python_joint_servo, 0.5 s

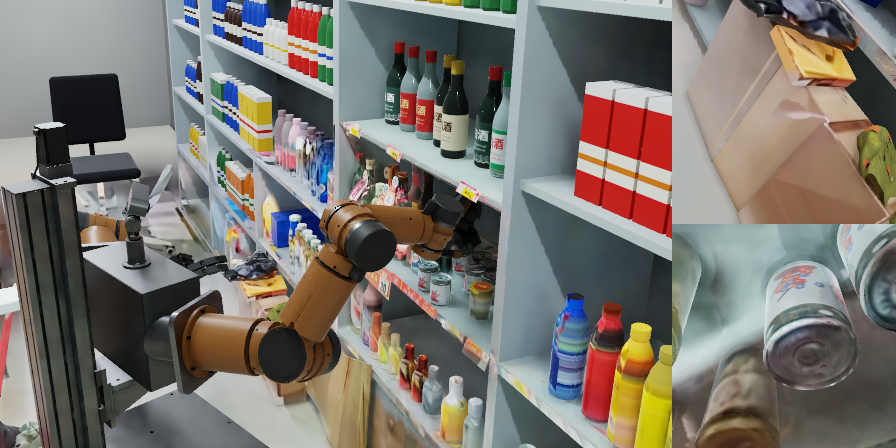R joints 70 60 61 73 -79 -42 25, 758 -469 111, 35 -34 -87, -92 4 -39, 36, tips -88 -76 146, -112 -132 143, -68 -126 146, -37 -90 42, -19 -109 34. L joints -73 -99 -158 77 -140 -107 -27, 548 515 -279, 80 1 -60, 60 -1 80, 151, tips -95 46 167, -183 208 115, -160 232 111, -37 91 43, -19 109 35. Torso joints 167. Base. Head -30 19. Camera -810 -1672 893, 63 69 -34, 74 -67 0
right.servo_j([1.226, 1.050, 1.070, 1.282, -1.376, -0.735, 0.431])
right.gripper.move(0.036)
right.move_thumb(-0.088, -0.076, 0.146)
right.move_index(-0.112, -0.132, 0.143)
right.move_middle(-0.068, -0.126, 0.146)
right.move_ring(-0.037, -0.090, 0.042)
right.move_little(-0.019, -0.109, 0.034)
left.servo_j([-1.267, -1.724, -2.766, 1.337, -2.446, -1.875, -0.470])
left.gripper.move(0.151)
left.move_thumb(-0.095, 0.046, 0.167)
left.move_index(-0.183, 0.208, 0.115)
left.move_middle(-0.160, 0.232, 0.111)
left.move_ring(-0.037, 0.091, 0.043)
left.move_little(-0.019, 0.109, 0.035)
torso.move(0.167)
base.move(0.000, 0.000, 0.000)
head.move(-0.519, 0.331)

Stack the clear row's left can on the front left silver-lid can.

right.servo_j([1.297, 1.148, 1.077, 1.338, -1.330, -0.604, 0.450])
right.gripper.move(0.035)
right.move_middle(-0.068, -0.127, 0.146)
right.move_ring(-0.038, -0.091, 0.042)
left.move_thumb(-0.094, 0.046, 0.167)
left.move_index(-0.183, 0.207, 0.116)
left.move_middle(-0.159, 0.232, 0.112)
left.move_ring(-0.037, 0.091, 0.042)
left.move_little(-0.019, 0.109, 0.034)
head.move(-0.517, 0.330)
